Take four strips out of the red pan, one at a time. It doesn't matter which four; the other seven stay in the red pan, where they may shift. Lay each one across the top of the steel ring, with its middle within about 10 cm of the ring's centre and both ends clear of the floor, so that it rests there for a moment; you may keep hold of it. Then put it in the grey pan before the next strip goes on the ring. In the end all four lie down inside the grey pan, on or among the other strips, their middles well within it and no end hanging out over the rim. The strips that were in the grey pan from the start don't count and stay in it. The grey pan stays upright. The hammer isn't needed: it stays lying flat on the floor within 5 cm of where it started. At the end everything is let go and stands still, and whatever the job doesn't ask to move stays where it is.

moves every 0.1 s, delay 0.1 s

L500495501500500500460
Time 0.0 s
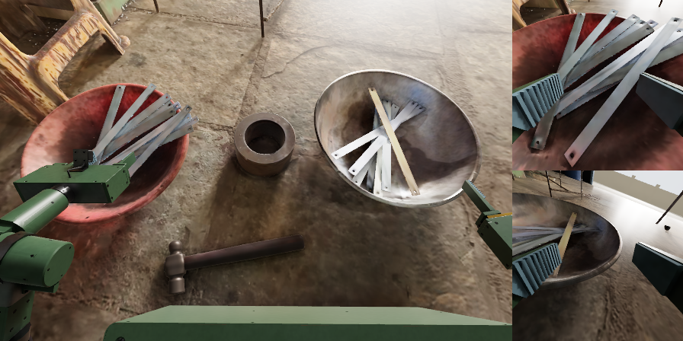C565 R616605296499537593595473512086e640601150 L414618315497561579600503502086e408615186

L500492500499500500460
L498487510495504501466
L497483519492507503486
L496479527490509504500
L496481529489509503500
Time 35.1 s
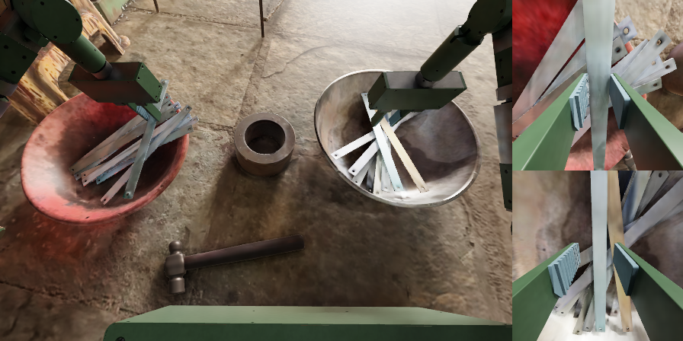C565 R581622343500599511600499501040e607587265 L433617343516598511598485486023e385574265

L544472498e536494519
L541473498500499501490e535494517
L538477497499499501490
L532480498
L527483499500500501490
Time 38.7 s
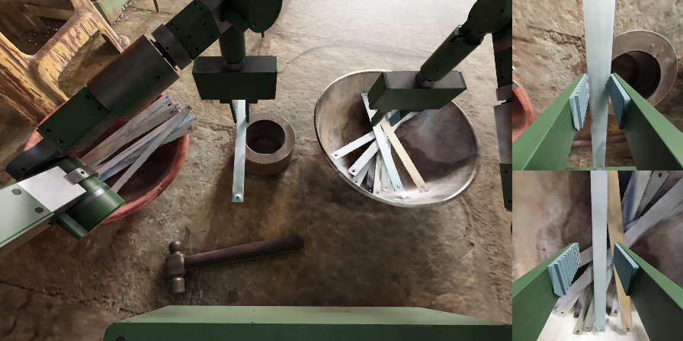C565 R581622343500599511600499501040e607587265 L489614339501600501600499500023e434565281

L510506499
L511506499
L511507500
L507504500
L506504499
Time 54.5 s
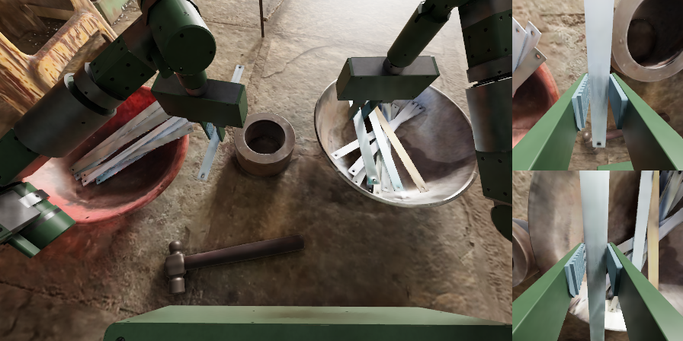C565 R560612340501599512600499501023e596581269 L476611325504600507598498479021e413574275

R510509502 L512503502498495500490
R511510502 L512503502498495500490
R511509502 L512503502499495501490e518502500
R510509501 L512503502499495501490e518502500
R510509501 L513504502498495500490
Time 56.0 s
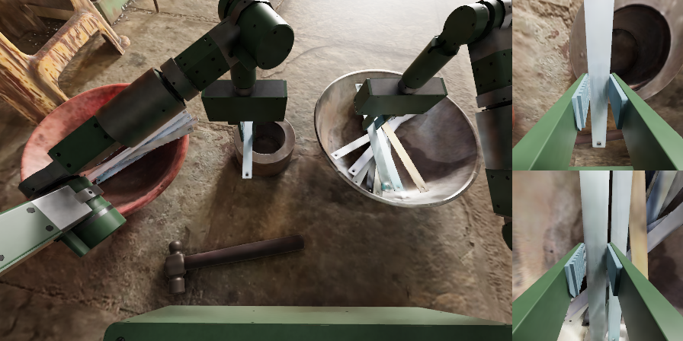C565 R574626343501599512600499501023e604587264 L494618328501600501600499500021e434572277

R501503500500501500517 L510506502e513502497
R500501500500501500517 L510506502
R500500500500500500513 L507504501
L506503501
L506504501
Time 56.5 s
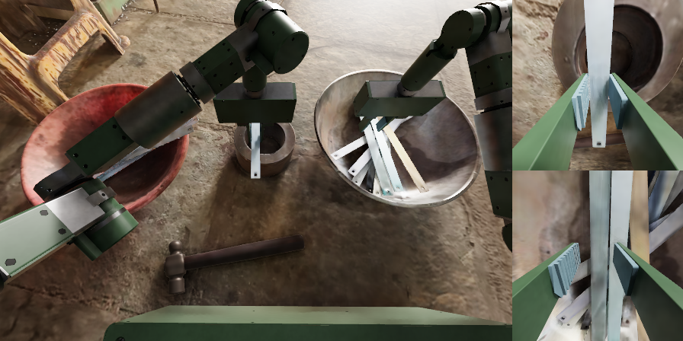C565 R575627343501599512600499501040e605588264 L498621329500600501600500501021e438572276

L507504501
L503502501
R500498500 L503502501
R500497500 L504504501
R500497500 L505504501
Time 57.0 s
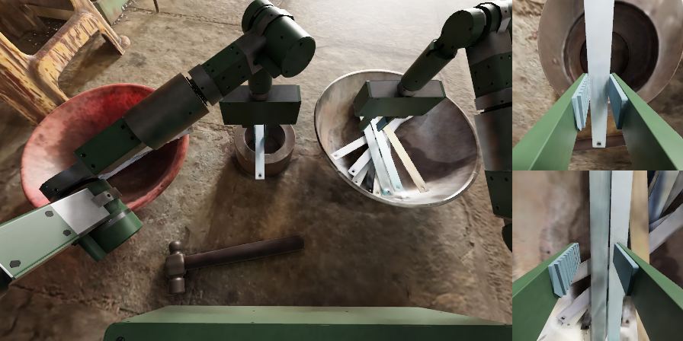C565 R575627343501599512600499501040e605588264 L501623330501600501600499501021e440571276

R500497500 L504503501
R500497500 L503502500
R499497500e495500499 L502502500
R499496500e494500500 L502502501
R498496500 L503503501
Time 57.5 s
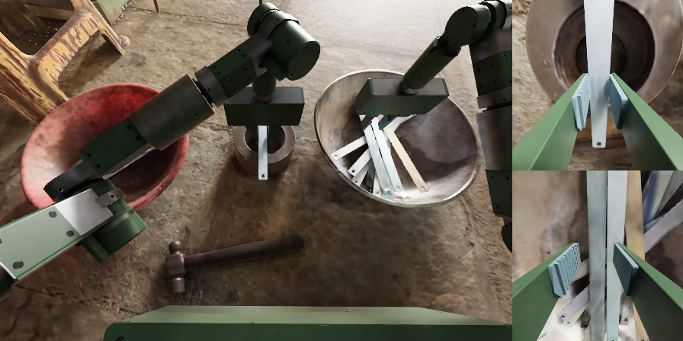C565 R575626343501599512600499500040e604588264 L503624330501600501600499501021e442571276

R499496500 L503503500
R499496500 L502502500
R499496500 L502502500
R498497500 L501502500
R497497501 L501502500
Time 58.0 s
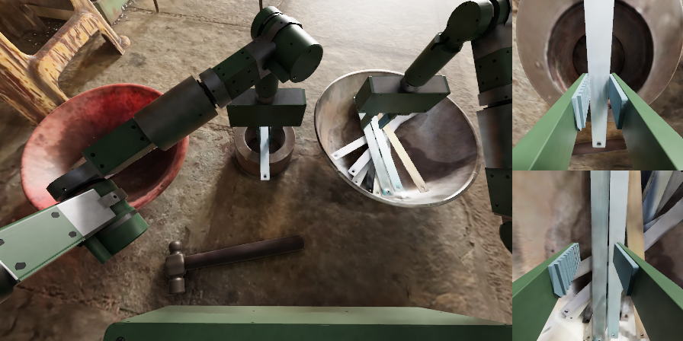C565 R575624343501599512600499501040e603587264 L504625330501600501600499501021e443571276

R497496501 L501502500
R498496500 L500502500
R499498500
hold
hold
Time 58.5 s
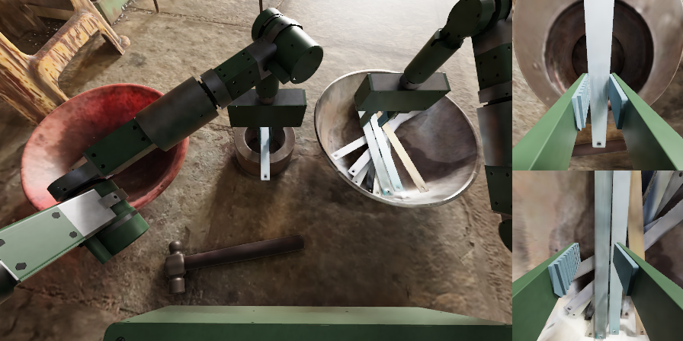C565 R574623343501599512600499501040e602587265 L504626331501600501600499501021e443571276

hold
hold
L500500500500499500516
L500500500500499500516
L500500500500500500513
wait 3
R495497499 L500497500
R491494499 L500495500
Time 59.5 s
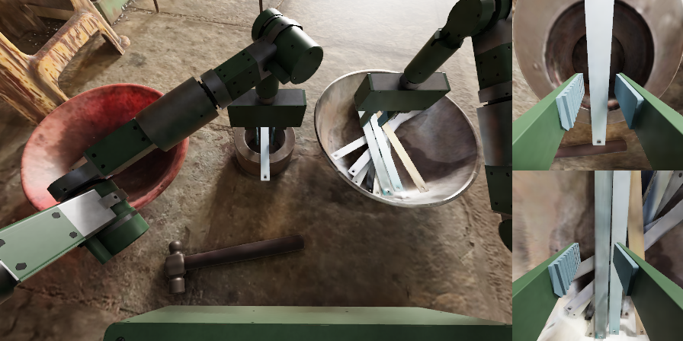C565 R573623343501599512600499501040e602586265 L504626331500600501600500501036e442571276

R483489499 L494489500500501500500
R477484498 L488484499501503500500
R471478497 L473478498501505500500
R468474497 L461475497501508499500
R465471497 L454473497502509499500
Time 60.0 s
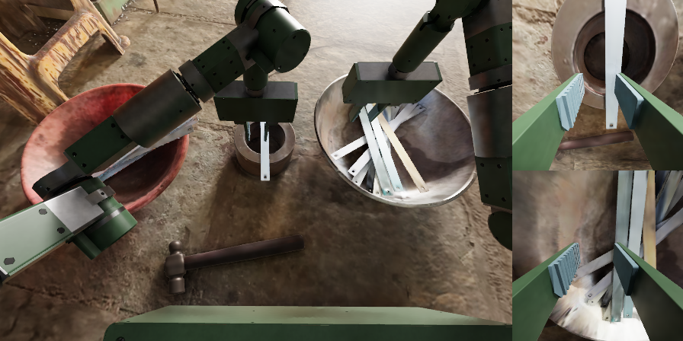C565 R562614342500599512600500501040e595582268 L496618329501600502600499494036e436571277

R464470497 L453472496502509499500
R464470497 L452473496502509499500
R464470496 L452472496502509500500
R466472496e472479504 L455474496502508500500
R468474497e473480503 L459475496502507499500
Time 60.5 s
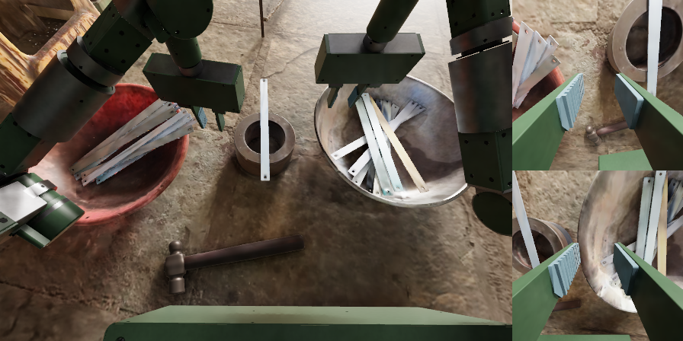C565 R546601340500599512600500501040e583573272 L474604327503600505598498478036e416571277

R475480498 L467481497501506499500
R481484498 L475485498501505500500e470486501
R486489499 L482490499501503500500e473485502
R490492499 L485492500501502500500
R491495499 L487495499500503500500
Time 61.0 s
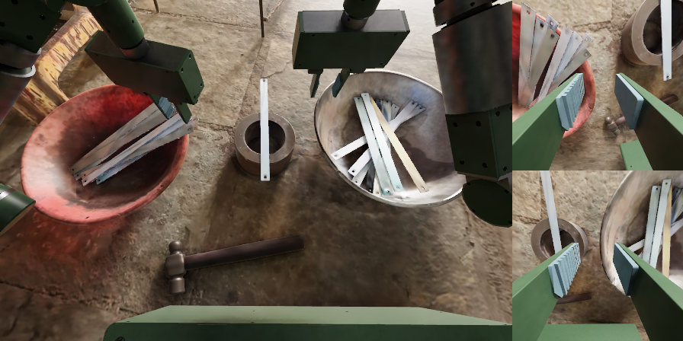C565 R533591339501599512600499501040e573564273 L458595326505600507595498468036e399566277

R490496499 L487497498500504500500
R491499499 L486500499501503499500e477491497
R492501499 L486502499501503499500e475490496
R492504499 L486504499501504500500
R493506499 L487506499501504500500
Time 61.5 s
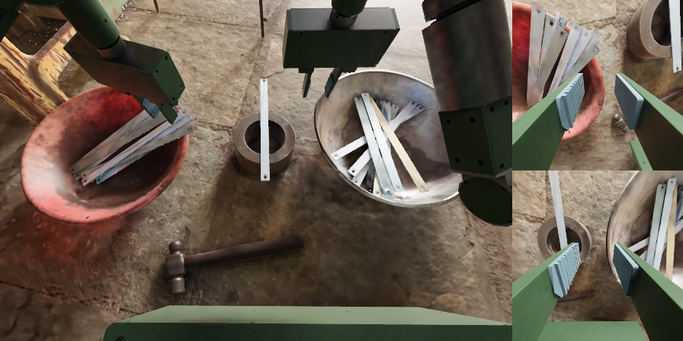C565 R529590338501599512600499501040e570562273 L451594325506599508592497462036e390563275

R493507499 L488507499501504500500
R494507500 L489508498500503500500
R494507499 L489508498500503500500
R493507499 L488508499501504499500
R493507499 L488508499501504499500
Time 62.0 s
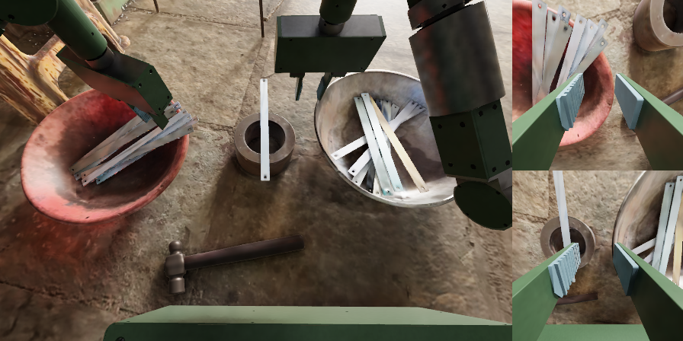C565 R525593338500599512600499501040e569562272 L445598325507599509589498455036e383564272

R493507499 L488508498501504500500
R493508499 L488508498501504500500
R494507499 L489507499500504500500
R495506499 L489507499500503500500
R494507499 L489507499501504499500
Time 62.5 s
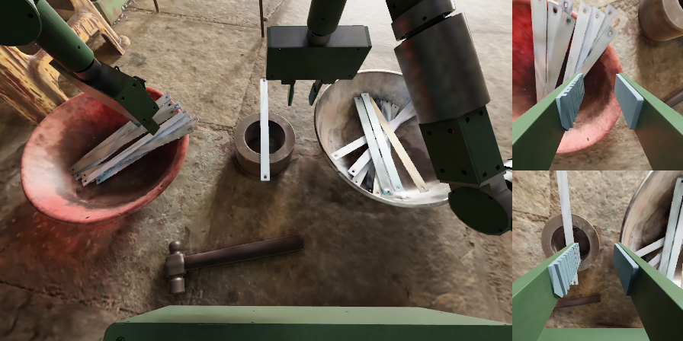C565 R522596338501599512600499501040e567563271 L440601324508599510586498448036e378565268

R493508499 L488508499501504499500
R493508499e502500501 L488508499501504500500
R493507499e502500501 L488508498501504500500
R494506499 L489507498500503499500
R495506500 L489507499500503499500
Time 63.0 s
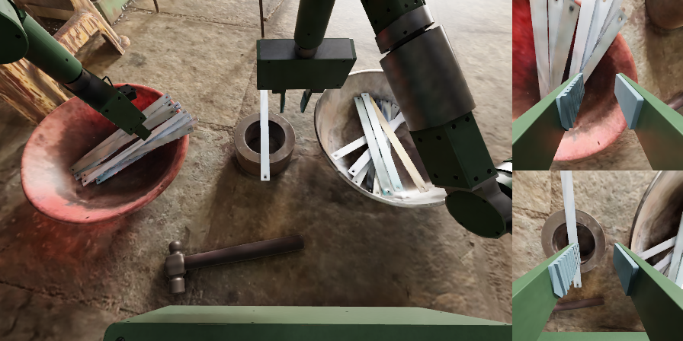C565 R518601337501599512600499501040e566563270 L433605323510599511581498442036e371566262

R494507499 L488508499501504500500
R493507499 L488508498501504500500
R493507499 L488508498501504500500
R493507499 L488508499501504500500
R494506499 L490507499500503500500
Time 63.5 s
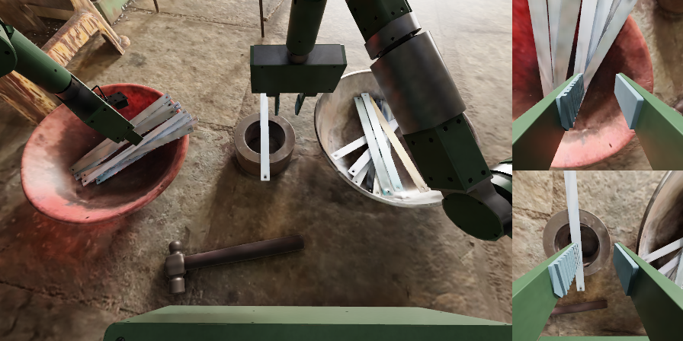C565 R515604337501599512600499501040e565563269 L427609323512599511577498436036e366566257

R494507499 L489507499500503499500
R493507499 L489507499501504499500
R493507499 L487508498501504500500
R494506499 L489508498501503500500
R494507499 L489508498501503500500
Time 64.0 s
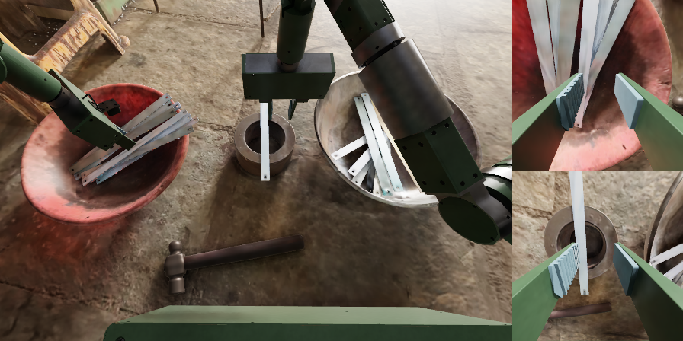C565 R512607337501599512600499501040e563563268 L422613322513598512572499430036e361566253

R494507499e501499502 L489507499500504500500
R494507499e501498502 L489507499500504499500
R495506500 L489507499501503499500
R497503500 L493505499
R497504500 L494504499500502500500
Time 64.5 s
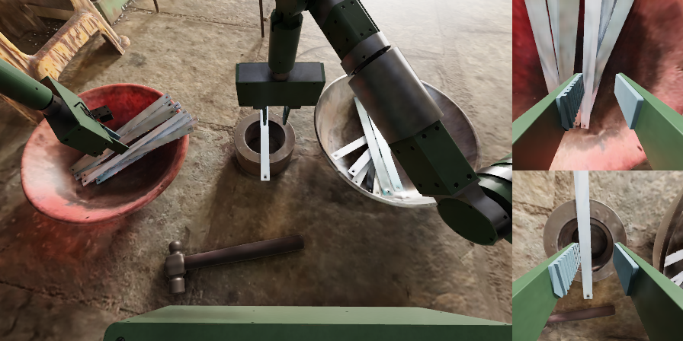C565 R509611336501599512600499501040e562563268 L416617322515598512567499426036e357566248

R496505500 L493505499500503500500
R496504499 L492505499500502500500
R496504499 L493504499501502500500
R496504500 L494504499501502500500
R497503500 L494504499500502500500
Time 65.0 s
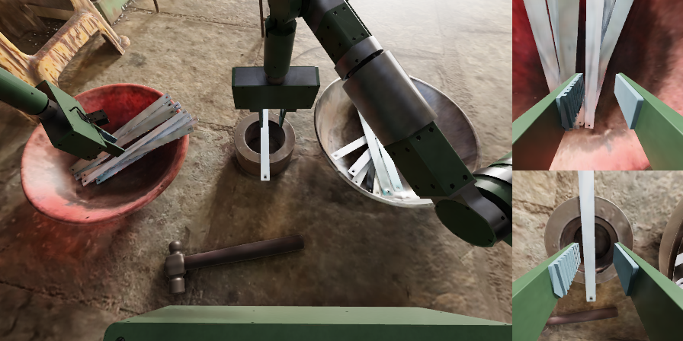C565 R507613336501599512600499501040e561562268 L413619321516598512564499423036e355566246

R497502500 L495503499
R498502500 L497502500
R499502500 L497502500500501499500
R498502499 L496502499500502499500
R498502499 L496503499
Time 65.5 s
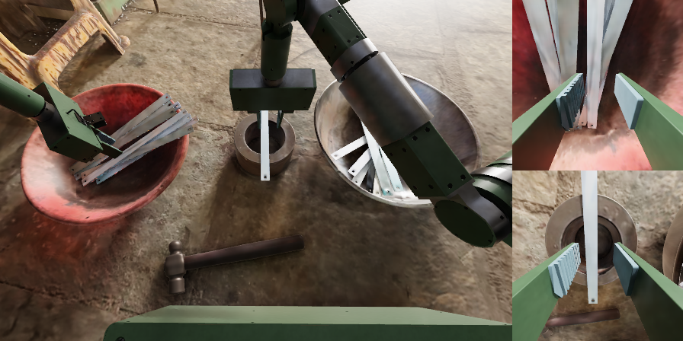C565 R506614336501599512600499501040e561562268 L411620321517598512562499421036e354565244

R498502500 L497502500501501500500
R498502500 L497502500
R498502500 L497503499500501500500
R498501500 L497502499
R498502500 L497501500500501500500
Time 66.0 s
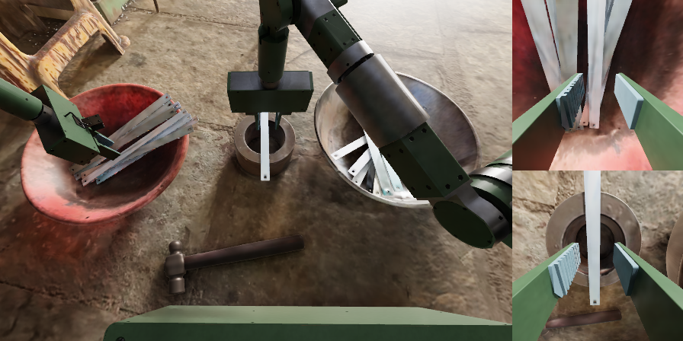C565 R505616335501599511600499501040e560562267 L409622321517598513560500420036e352565243

R498502500 L497502500
R498502499 L497503499500501500500
R498502499 L497502499
R498502500 L496502500500502500500
L498501500
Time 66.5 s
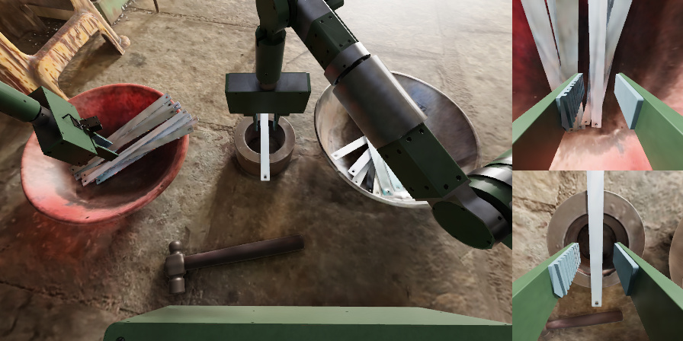C565 R504616335501599512600499501040e559561267 L408623321517598512558500419036e352565242

hold
hold
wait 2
R500504500 L499504500
R500507500 L498508500
R500510500 L497511499
